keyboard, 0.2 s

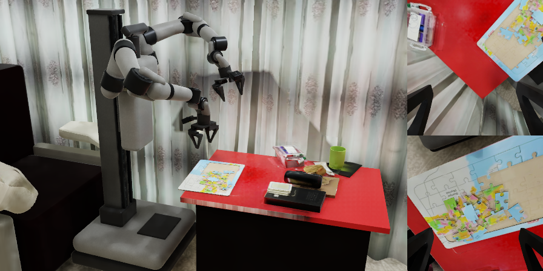R 0 669 1737, 0 100 -1, 61 1 79, 89. L 129 489 1861, 29 95 -12, -87 21 -44, 89. Camera 830, 0 34 94, 100 0 0

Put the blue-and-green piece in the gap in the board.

R> d8 f13 w20 q8
